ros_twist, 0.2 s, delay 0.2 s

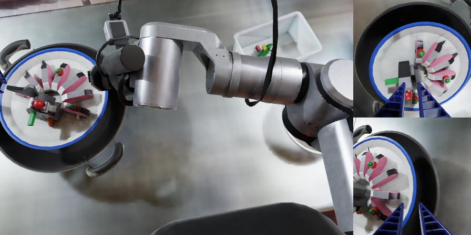R 475 113 211, 46 41 -79, 16 -91 -37, 24. L 475 339 256, 8 -2 -100, 92 -39 8, 20. Camera 155 11 838, 30 -5 -95, -17 -99 0

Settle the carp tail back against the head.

right_twist: {linear: {x: 0.000, y: 0.000, z: 0.000}, angular: {x: 0.00, y: 0.00, z: 0.00}}
right_gripper: {position: 0.024}
left_twist: {linear: {x: 0.007, y: -0.011, z: -0.010}, angular: {x: 0.00, y: 0.09, z: 0.13}}
left_gripper: {position: 0.021}
